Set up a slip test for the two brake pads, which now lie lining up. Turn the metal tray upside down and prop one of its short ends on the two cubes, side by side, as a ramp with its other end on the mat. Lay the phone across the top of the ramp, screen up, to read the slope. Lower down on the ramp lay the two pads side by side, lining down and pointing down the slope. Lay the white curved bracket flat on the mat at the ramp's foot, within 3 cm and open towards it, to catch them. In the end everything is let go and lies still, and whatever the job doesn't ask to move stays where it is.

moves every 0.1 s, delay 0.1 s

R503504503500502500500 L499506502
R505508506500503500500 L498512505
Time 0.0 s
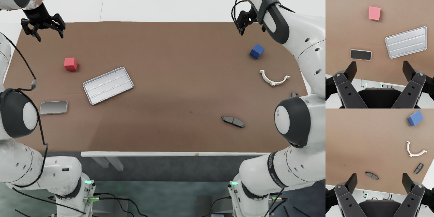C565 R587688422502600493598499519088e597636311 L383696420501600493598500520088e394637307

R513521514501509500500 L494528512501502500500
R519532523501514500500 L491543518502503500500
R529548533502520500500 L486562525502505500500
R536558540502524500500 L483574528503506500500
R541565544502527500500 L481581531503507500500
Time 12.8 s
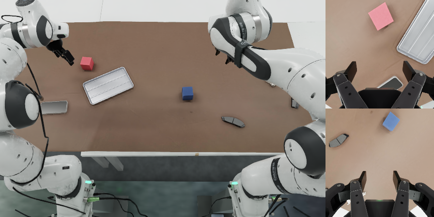C565 R563710410500600502432499573056e598633294 L380741426505600500582496443088e392639313

R507481502497474500500 L500503503
R503489501498484500500 L500502502
R500494500498490500500
R499496499498494500500
R499496499498495500500
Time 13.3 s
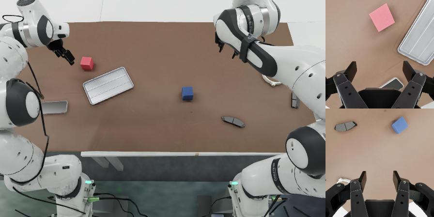C565 R565705410500600502416499554056e599633294 L380742427505600499582495443088e392639314

R499496499498496500500
R500496499498496500500
R500497500498497500500
R499498501
R499500502
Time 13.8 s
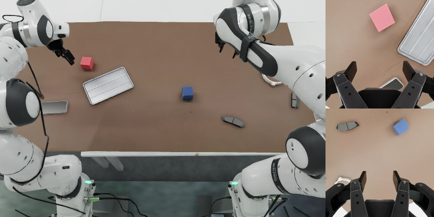C565 R566704410500600501414500551056e599633294 L380742427505600499582495443088e392639314

R498501502
R498502503
R498503503
R498503503
R498502503
R498501502
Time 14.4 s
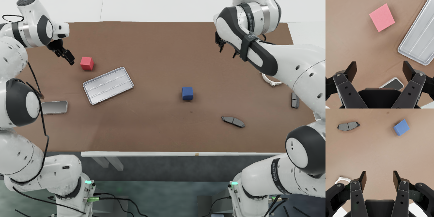C565 R566704410500600500414500551056e599633294 L380742427505600499582495443088e392639314

R498500501
hold
hold
hold
hold
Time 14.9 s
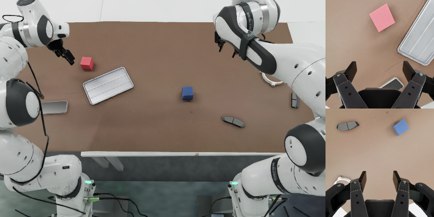C565 R565704411500600500414500551056e599633295 L380742427505600499582495444088e392639314

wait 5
L503502502500497500500
L505503505500495501500
L513508513500488501500
L520512521500482502500
L528521533500475503500
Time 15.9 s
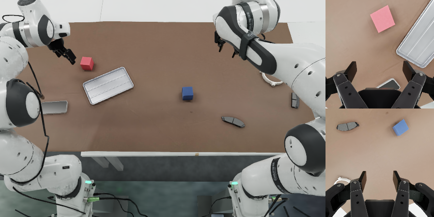C565 R565704410500600500414500551056e599633295 L382742427505600499587495451088e392639315

L532529544500470505500
L529535547499472505500
L525539546499476505500
L515536538500484503500
L507531530500490503500
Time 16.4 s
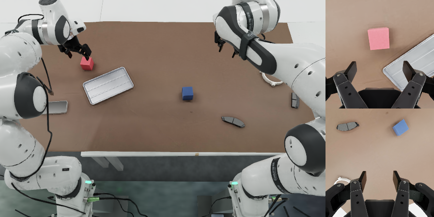C565 R565704410500600500414500551056e599633295 L395751437502600499599498487088e394643324

L500521521501496503500
L497512516501499503500
L497506514
L498504513
L498504513
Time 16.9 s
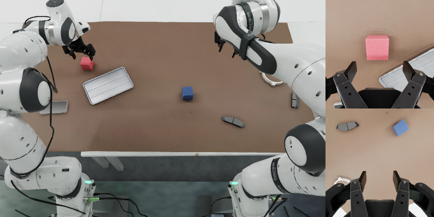C565 R565704410500600500414500551056e599633295 L395755439502600498600498491088e394646329

L498505512
L499506511
L499506509
L499505506
L499502503
